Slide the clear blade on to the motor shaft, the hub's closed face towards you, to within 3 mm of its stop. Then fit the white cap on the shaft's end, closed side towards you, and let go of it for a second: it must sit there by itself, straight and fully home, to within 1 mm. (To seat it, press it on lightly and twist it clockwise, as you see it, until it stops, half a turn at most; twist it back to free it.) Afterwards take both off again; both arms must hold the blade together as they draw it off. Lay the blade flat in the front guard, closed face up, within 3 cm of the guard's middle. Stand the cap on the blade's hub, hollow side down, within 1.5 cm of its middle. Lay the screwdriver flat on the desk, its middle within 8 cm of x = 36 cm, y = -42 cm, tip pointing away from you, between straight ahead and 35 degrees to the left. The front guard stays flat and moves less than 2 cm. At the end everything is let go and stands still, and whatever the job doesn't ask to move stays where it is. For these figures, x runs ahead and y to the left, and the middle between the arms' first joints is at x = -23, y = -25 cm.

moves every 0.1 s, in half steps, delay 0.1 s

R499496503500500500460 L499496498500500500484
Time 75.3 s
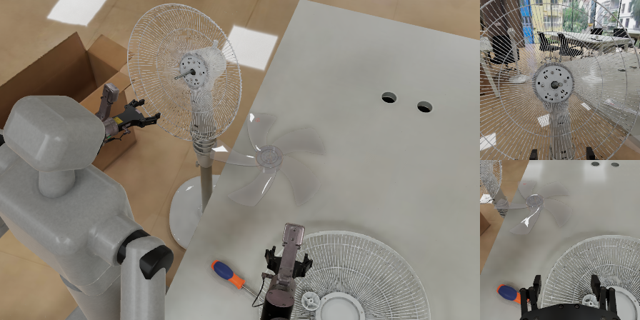C555 R526811400518559579597502476071e449803316 L428841539568527568571501429070e332833434

R499492506500500500460 L498494497500500500484
R499492506500500500461e502482489 L498496497500500500489
R500494504502500499480e501482490
R499502498497500499491
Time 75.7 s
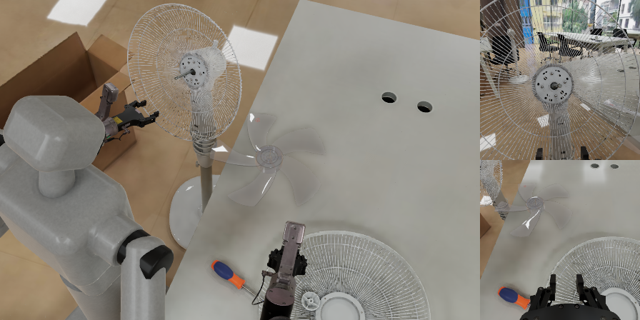C555 R526810401519558579597502476022e450802315 L428840539568527568571501429055e331833434

hold
hold
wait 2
L506504484499494498500e505500482
L517504449496484498500e521496444
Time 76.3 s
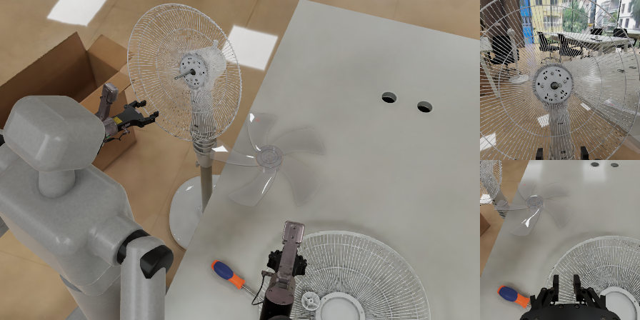C555 R526810401519559578597502476020e449801315 L427841539566527570572501431055e333832431

L525496420494476494500e535490414
L520488431493480493500e530486424
L513492464494492494500e514492463
L504498491
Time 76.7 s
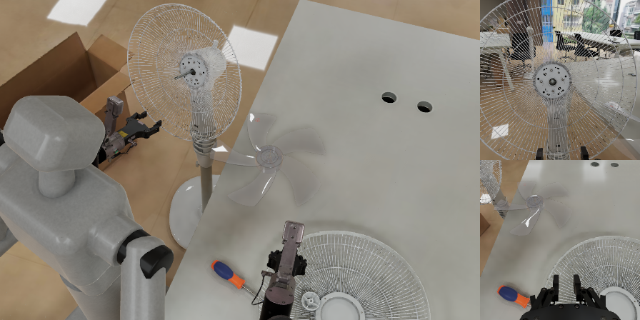C555 R526810401519559578597502476020e449801314 L430839527558528577581496441055e337831421

hold
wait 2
R502502503503500501500e501502502
R505504511507500500500e500506504
R509508522513502501500e498514508
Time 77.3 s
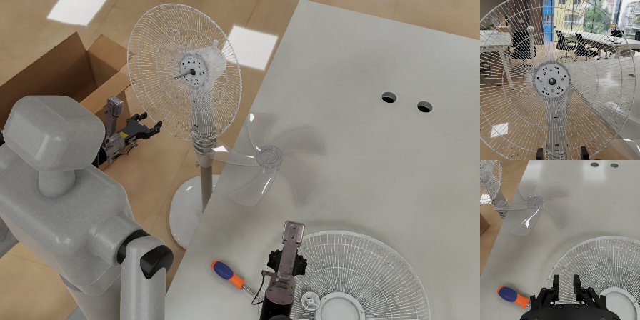C555 R527810402519558579597502476020e449802315 L430839527558528577581496441055e337831420

R516510533518504503500e499522513
R518512543525506503500e497530518
R522514553531508504500e496536524
R523514563534510509500e498540527
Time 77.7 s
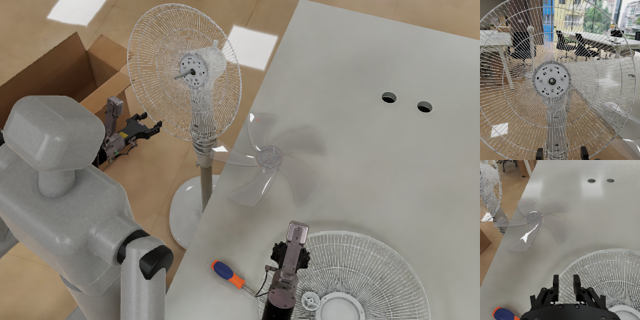C555 R530812411522544587596507472020e449807318 L430839527558528577581496441055e337831420

R527514573538514511500e501542532
R529514579542516514500e500546538
R526518583543520520500e499548543
R525520588544522524500e501548547
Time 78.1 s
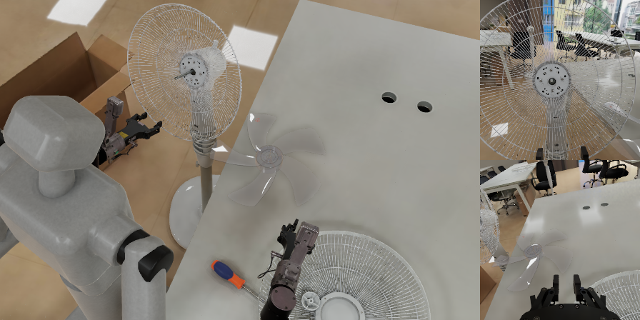C555 R537814426531521593590525465020e449815325 L430839527558528577581496441055e337831420

R521526593543524530500e502548551
R516536596541524535500e504546554
R507546600538524542500e506544558
R495558605531522549500e507542560
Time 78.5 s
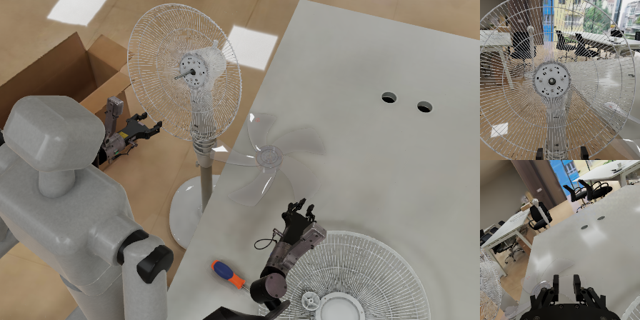C555 R541821445546504589573556460020e449824335 L430839527558528577581496441055e337831420

R478566611526518552500e509540563
R460572613520514554500e507536564
R441578616514510555500e509532563
R422578613506506555500e508526561
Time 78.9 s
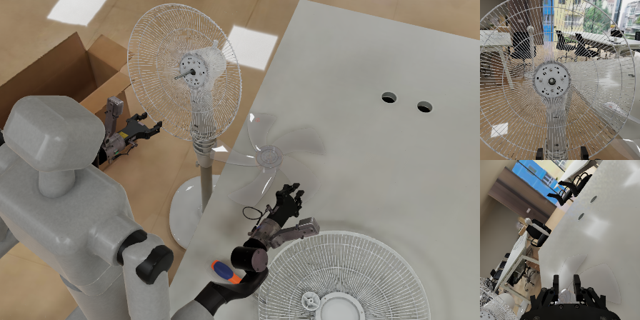C555 R535836466555512583539584462020e451830347 L430839527558528577581496441055e337831420

R406578609501502554500e509522558
R394572602498498549500e509518556
R388564592495496544500e509516551
R390556577493494538500e507512545
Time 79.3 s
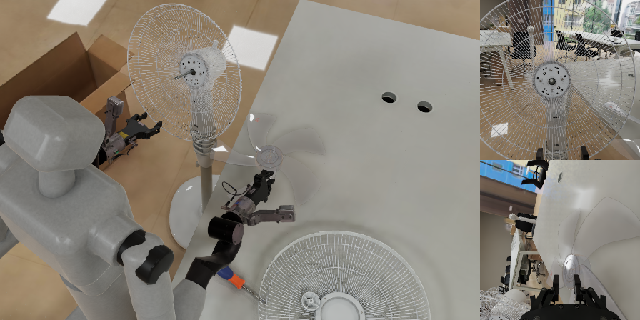C555 R514852485548533582506591460020e452834357 L430839527558528577581496441055e337831420

R398544563491492531500e506510539
R413536546492492524500e506506532
R436522533495494518500e503504524
R461514520495496510500e502502515
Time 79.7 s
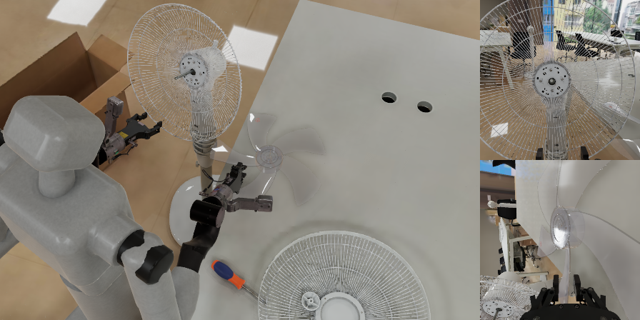C555 R497860494536546581491589454020e453836363 L430839527558528577581496441055e337831420

R485504510e501502509
R496502505
hold
hold
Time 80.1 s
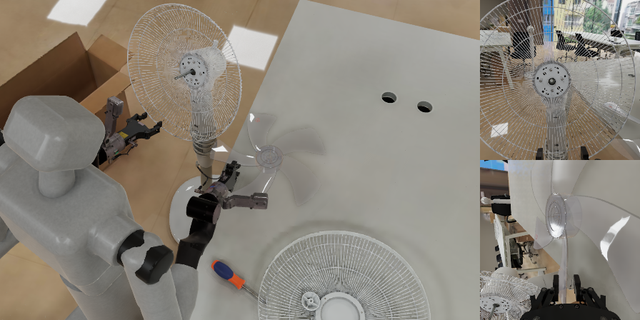C555 R495861495535547581490588453020e453836365 L430839527558528577581496441055e337831420

hold
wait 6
R507508515e503502512
R521528544e511504543
R530538566501500497500e516506566
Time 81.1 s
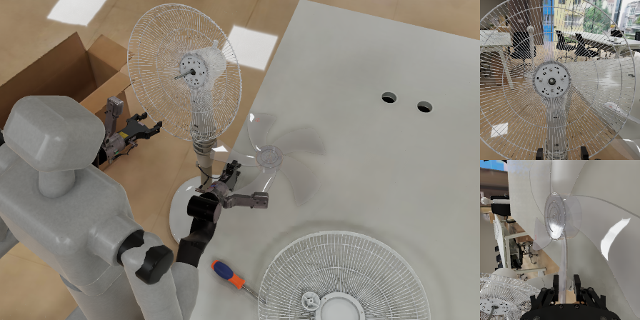C555 R497864499535547581490588453020e454836368 L430839527558528577581496441055e337831420

R525530558e513502558
R511512529e507500529
R503502508
hold
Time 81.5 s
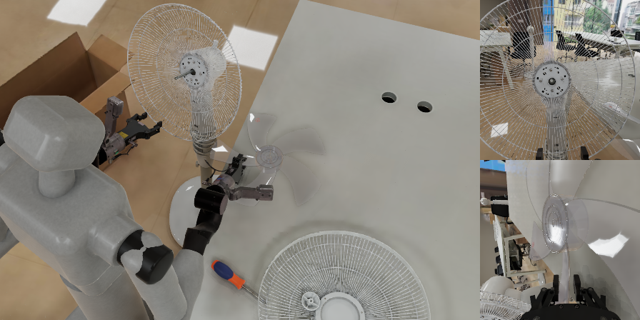C555 R500867506536546581491588454020e456837376 L430839527558528577581496441055e337831420

hold
hold
R500500500500500500479
R500500500500500500479
R500500500500500500489
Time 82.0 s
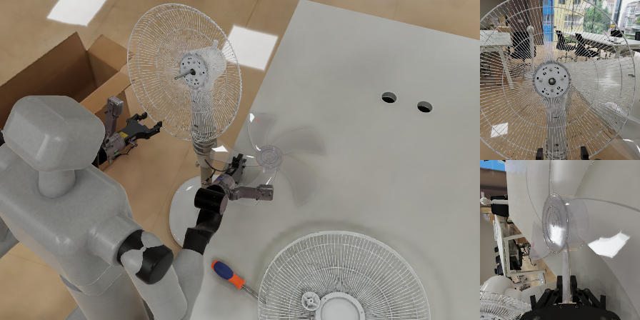C555 R500868506535546581491588453002e456837376 L430839527558528577581496441055e337831420

hold
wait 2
R509496492
R518492487
R525490479
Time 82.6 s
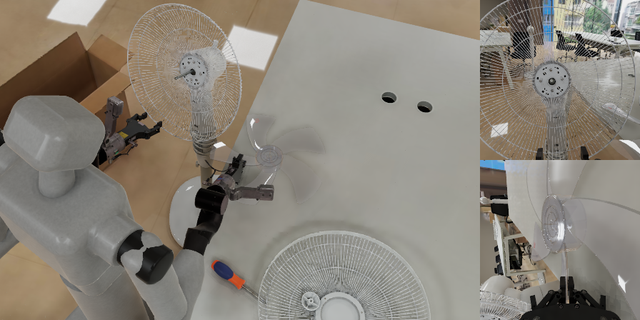C555 R500867506535547581491588453002e456837375 L430839527558528577581496441055e337831420

R527488478
R527488478501500497498e524494478
R526486481e524494478
R516490488
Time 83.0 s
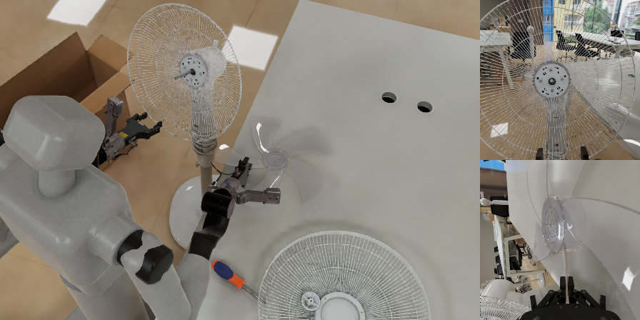C555 R505866502535547581491588453002e460836372 L430839527558528577581496441055e337831420

R524460475504492491498
R538430455504482481498
R552410444506480472498
R545410443506480472498
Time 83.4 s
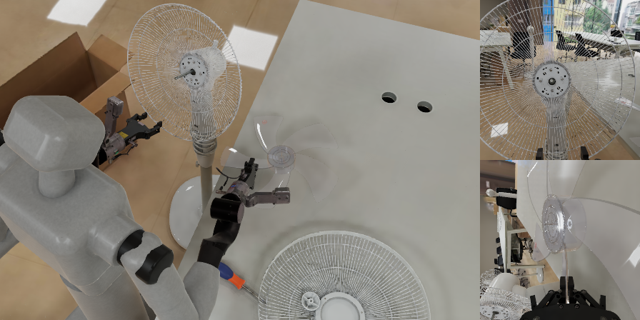C555 R511855494531541586507589455002e467832362 L430839527558528577581496441055e337831420

R541410445505478473498
R543408444503478472498
R545406443503478472498
R541408445505478473498
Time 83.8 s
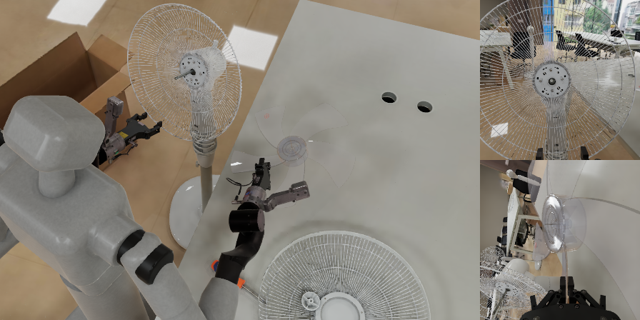C555 R518839485524534591527588460002e477825350 L430839527558528577581496441055e337831420

R541410445506478472498
R540410447505480471498
R528422461507480474498
R515430479511478476498
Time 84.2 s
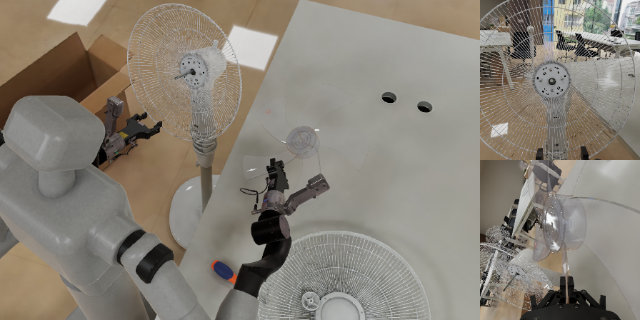C555 R525819474513525596552581472002e485814340 L430839527558528577581496441055e337831420

R499450503518480479498
R490460521522482482498
R477464531523480483498
R478460533524480482498
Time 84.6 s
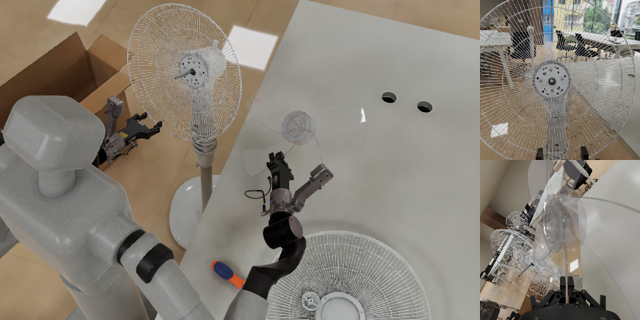C555 R523812476501513599564576489002e488811339 L430839527558528577581496441055e337831420

R478460536527480483498
R478460536525480484498
R478460536525480484498
R479458534527480483498
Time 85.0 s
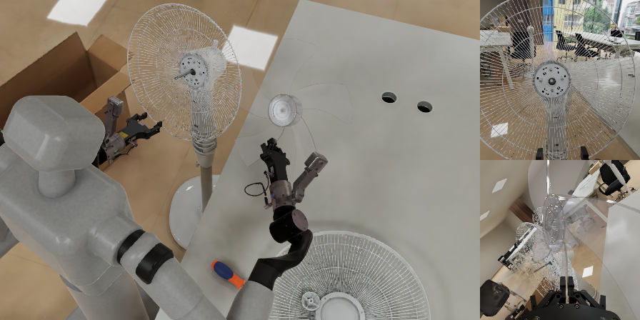C555 R517804484484494599574565516002e492813348 L430839527558528577581496441055e337831420

R478460536527480483498
R478458536525480484498
R488472522515490490498
R501484509505498497498
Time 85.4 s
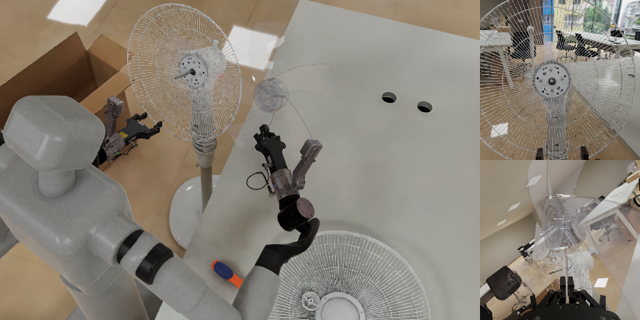C555 R512798490471482594577554534002e495815356 L430839527558528577581496441055e337831420

R503494501
R503494501
R502496499
R502496499
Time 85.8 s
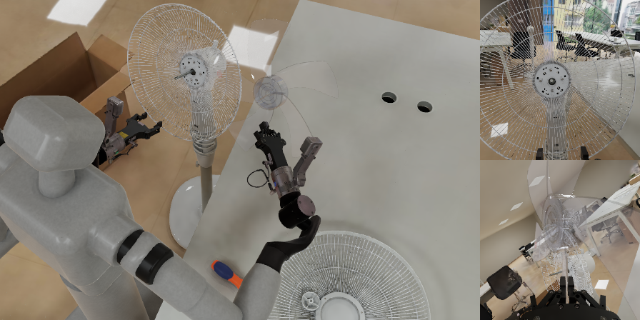C555 R512798490470482594577554535002e496815358 L430839527558528577581496441055e337831420

R502496499
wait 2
R493510511e498506508
R463544542492496498498e494518532
R416586584481488493498e490530566
R370608616475482487498e486534597
R329608634474476478498e481530619
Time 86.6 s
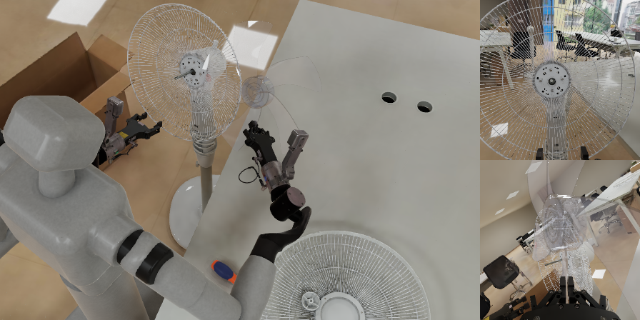C555 R498814505464495593579552533002e494819370 L430839527558528577581496441055e337831420

R299596632476470470498e477520633
R293576617481468462498e476506634
R312556595488470458498e476494619
R351536568493476462498e478486597
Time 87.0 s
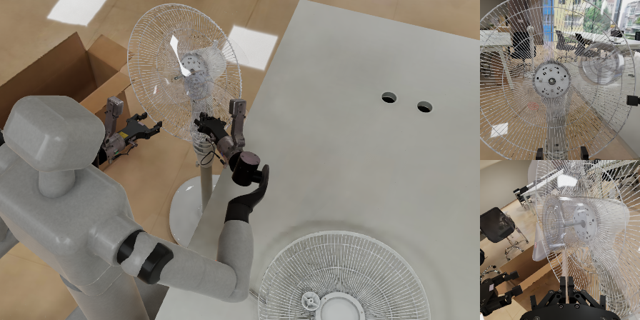C555 R464831526450518585583539541002e490822390 L430839527558528577581496441055e337831420

R409518539497484476498e486488561
R463504516500494488498e494494525
R493502504
hold
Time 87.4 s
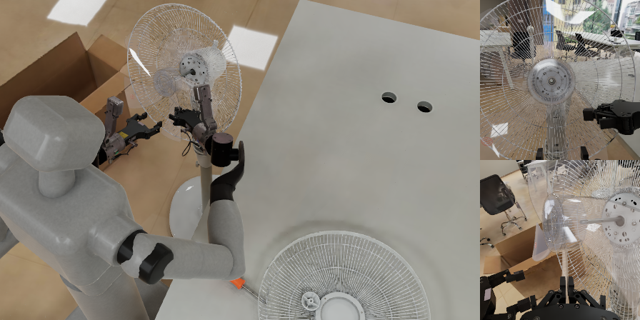C555 R448835533446528580584527547002e487820401 L430839527558528577581496441055e337831420

R496498500
R496498500
R497498499
R497498499
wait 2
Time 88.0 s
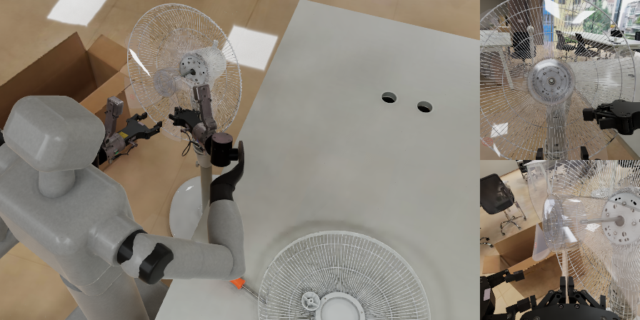C555 R448835533446528580584527547002e487820402 L430839527558528577581496441055e337831420

hold
R505504508e500496507
R517510523e499492522
R522514527e499490524
R515508516e500494514
R505504504
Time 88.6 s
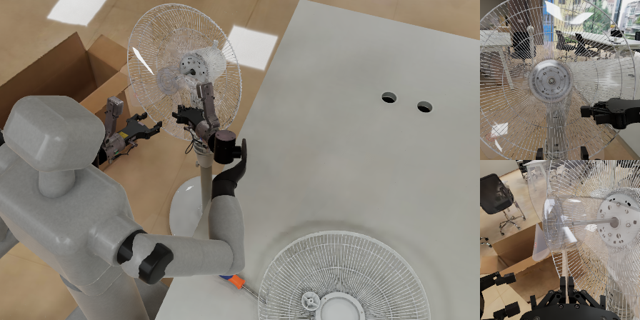C555 R451836537446528579584527547002e487819404 L430839527558528577581496441055e337831420

hold
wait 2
R504504502
R505504504
R505504504
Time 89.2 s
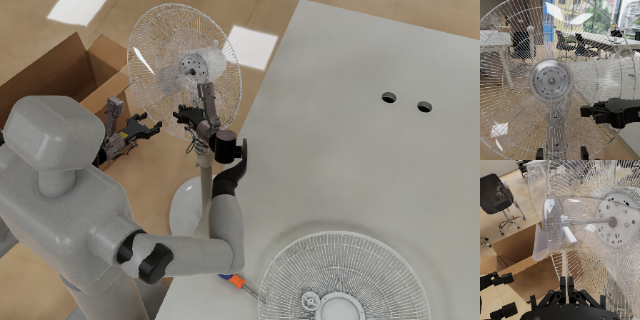C555 R451837537446528579584527547002e487819405 L430839527558528577581496441055e337831420

R505502504
R505502504
R503502505
R503502505
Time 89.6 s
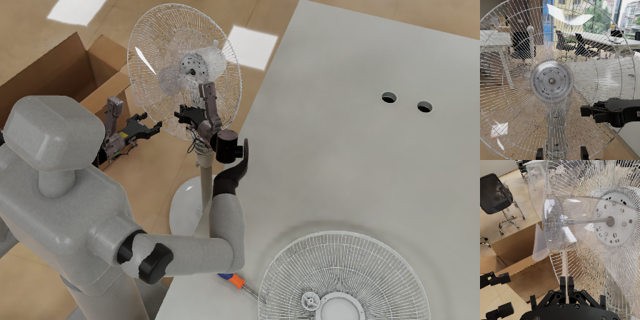C555 R452837538446528580584527547002e487818406 L430839527558528577581496441055e337831420

R503504505
R504502507
R503502505
R502500503
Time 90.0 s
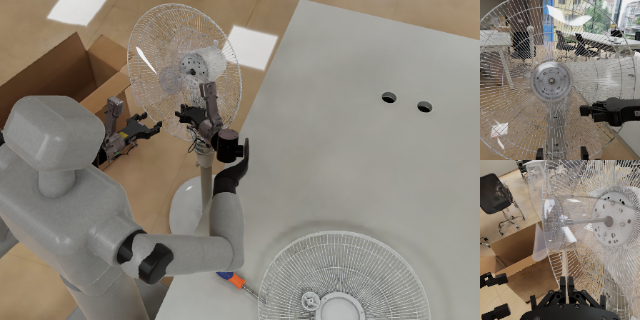C555 R452837539446528580584527547002e487818406 L430839527558528577581496441055e337831420

R503502505
R503502505
R503502505
R503504505
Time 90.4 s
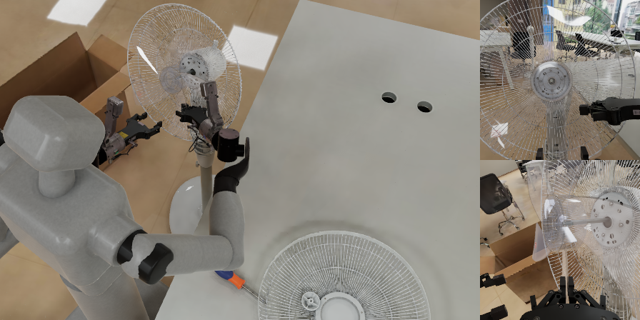C555 R453838539446528579584527547002e487818407 L430839527558528577581496441055e337831420

R504504507
R506502506
R505502504
R503502505
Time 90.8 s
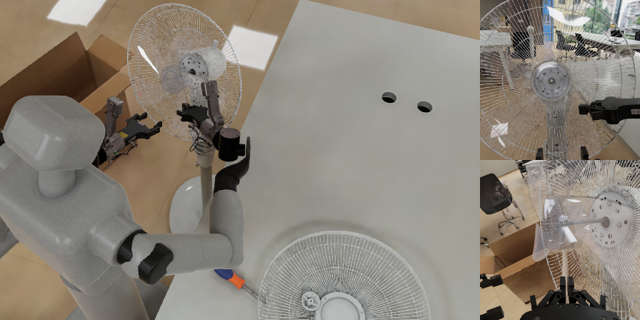C555 R453838540446528579584527547002e487817408 L430839527558528577581496441055e337831420

R503504505
R504504507
R506504506
R505502504
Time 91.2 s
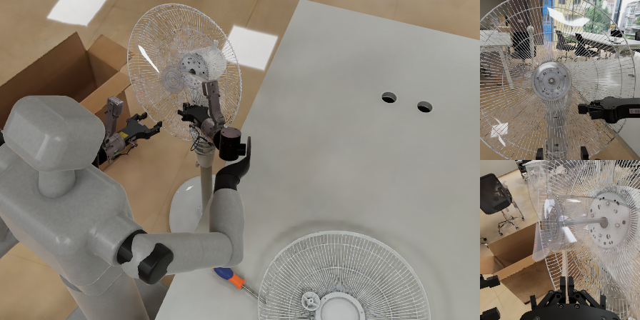C555 R454839541446528579584527547002e486817409 L430839527558528577581496441055e337831420

R503502505
R504504507
R504504507
R505502504
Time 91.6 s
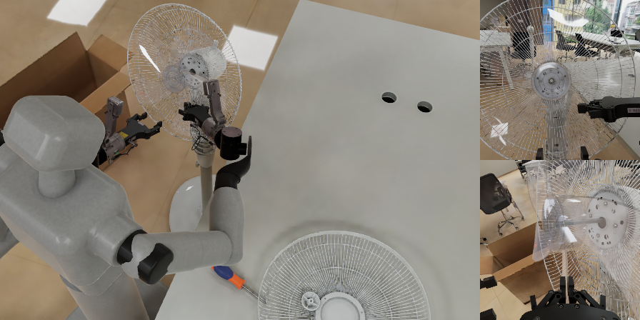C555 R455839542446528579584527547002e486816410 L430839527558528577581496441055e337831420

R505502504
R503504505
R504504507
R503504505
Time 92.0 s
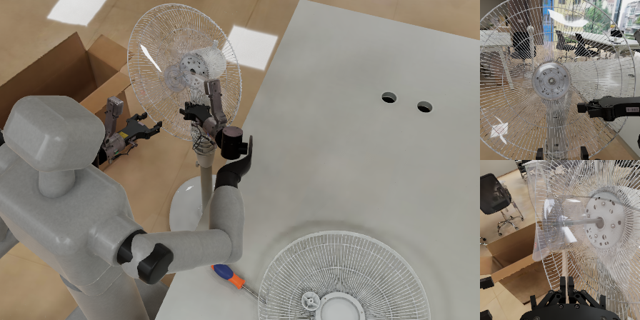C555 R455840543446528579584527547002e486816411 L430839527558528577581496441055e337831420

R505502504
R505502504
R506504506
R503504505
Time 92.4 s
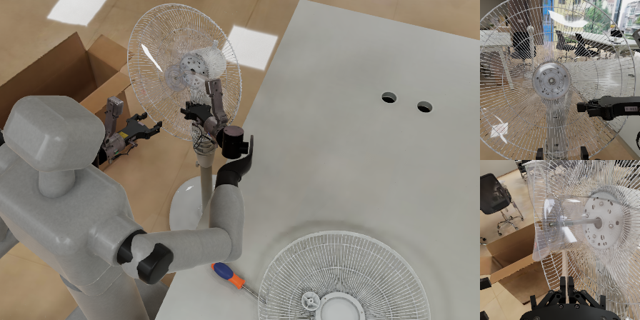C555 R456840544446528579584527547002e486815412 L430839527558528577581496441055e337831420

R503504505
R503504505
R506504506
R505504504
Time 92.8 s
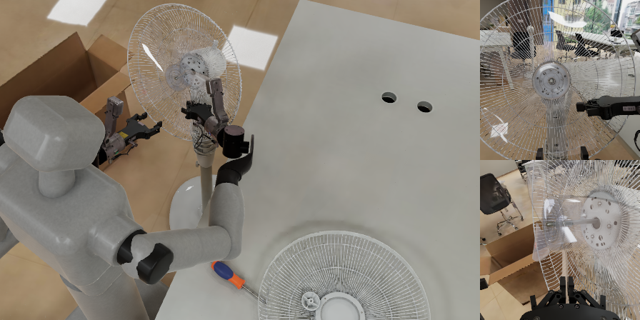C555 R456841545446528579584527547002e486815413 L430839527558528577581496441055e337831420

R505504504
R505504504
R506504506
R506504506e507488507
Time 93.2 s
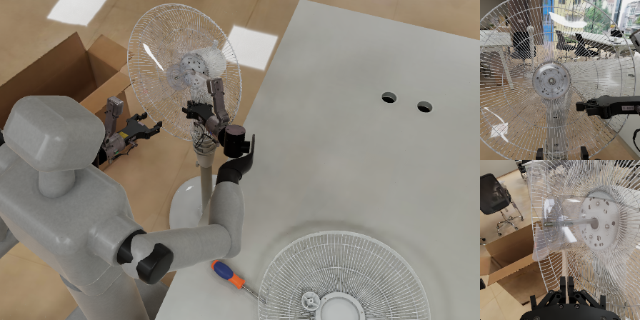C555 R457841546446528579584527548002e486814414 L430839527558528577581496441055e337831420

R506504506504500500498e507490507
R500500500500500500498
R500500500500500500498
hold
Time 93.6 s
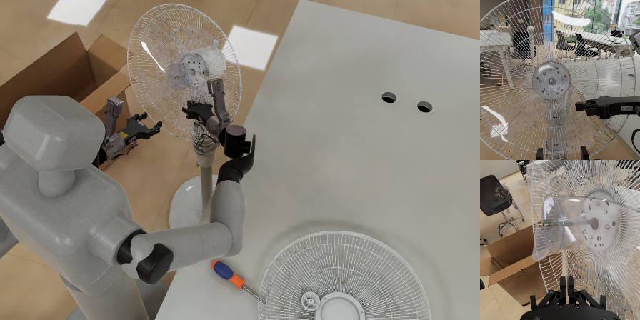C555 R457841546445526579583527548002e486813415 L430839527558528577581496441055e337831420

hold
hold
hold
R500500500500500500520
R500500500500500500520
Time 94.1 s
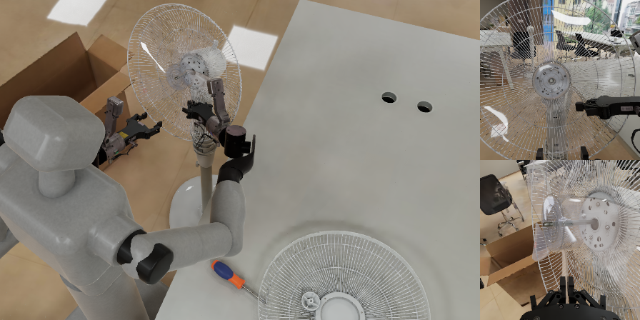C555 R457841546445526579583526549005e486813415 L430839527558528577581496441055e337831420

R500502500500500500516
hold
hold
hold
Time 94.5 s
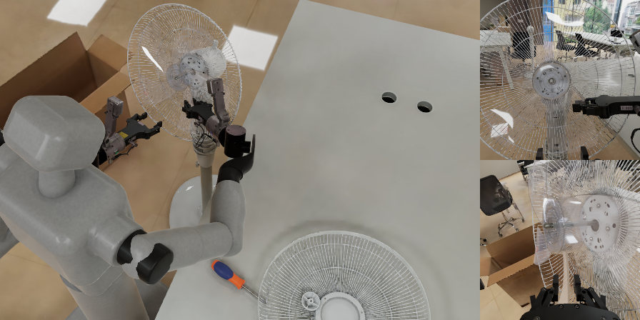C555 R457841546445526579583526549021e486813414 L430839527558528577581496441055e337831420

hold
R508500490
R513496480
R517492475
R517492475
R516492476
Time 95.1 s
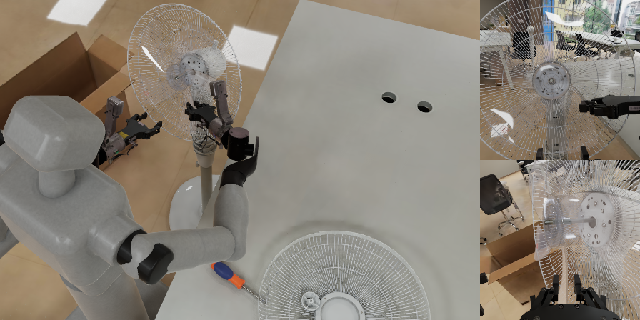C555 R460840542445526579583526549021e489814410 L430839527558528577581496441055e337831420

R514492474
R514490474
R516492476
R515466453
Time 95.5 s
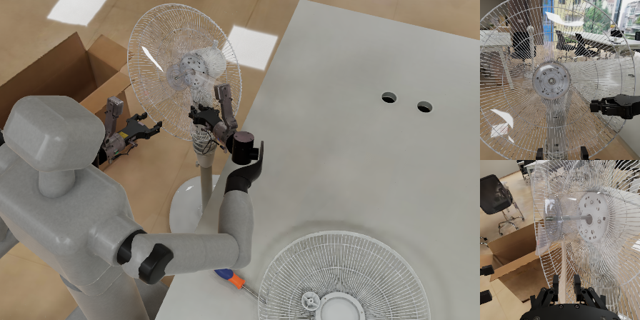C555 R463839537445526579583526549021e493814404 L430839527558528577581496441055e337831420

R516442428
R538432433498502497540
R557438448492504495540
R567434456492506495537
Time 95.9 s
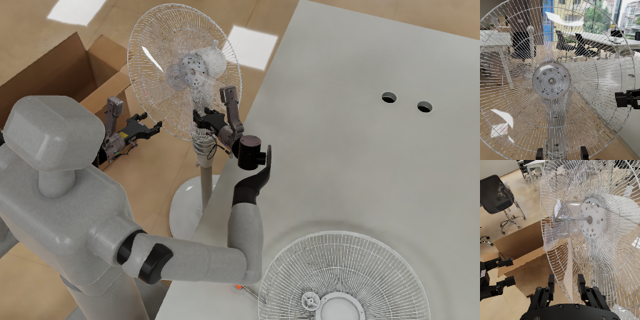C555 R468829526446529579584527547042e498813394 L430839527558528577581496441055e337831420

R569430459494504494518
R567430460493504493507
R567430460493506493500
R566428458493504493500
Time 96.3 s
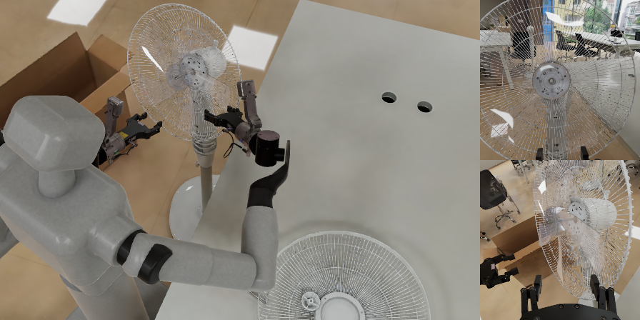C555 R482817517450536579586528542069e506806388 L430839527558528577581496441055e337831420

R566430458493504493500
R569428459493506493500
R566430458494506494500
R566430458494504494500
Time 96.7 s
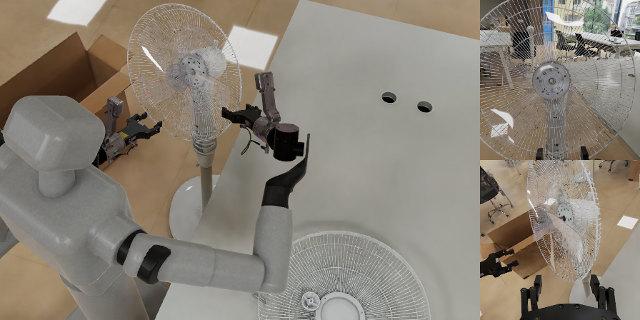C555 R497802507454544577589527537069e512797382 L430839527558528577581496441055e337831420

R566432458493504493500
R546458476497504495500
R517484494
hold
